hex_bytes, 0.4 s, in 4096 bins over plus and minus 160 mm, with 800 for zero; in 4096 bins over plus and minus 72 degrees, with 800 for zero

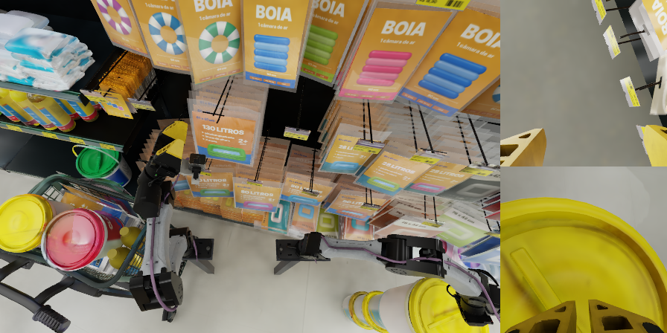R 768 932 -56, 44 79 -43, -23 -37 -90, 8. L -146 440 326, 59 -75 30, -8 31 95, 64. Camera 1838, 2 87 49, 100 -2 0

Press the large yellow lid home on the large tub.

7428B07CC8DE73A968FFF8008008008008008004D4
